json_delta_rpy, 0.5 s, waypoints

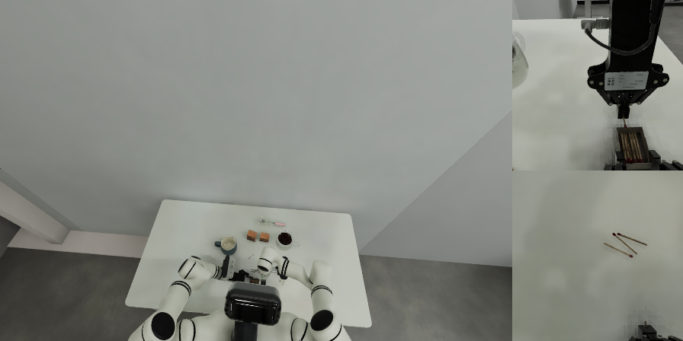R 253 -87 25, 0 -1 -100, -100 7 0, 1. L 251 -17 16, -6 -78 -62, -100 8 1, 31. Camera -43 -13 1319, 62 -3 -79, -1 -100 3

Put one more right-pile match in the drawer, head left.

{"right": {"position": {"x": -14.1, "y": 39.9, "z": -3.6}, "rotation": {"roll": 0.2, "pitch": 0.1, "yaw": 0.4}, "grip": 0.00}, "left": {"rotation": {"roll": -0.1, "pitch": 0.0, "yaw": 0.0}, "grip": 0.48}}
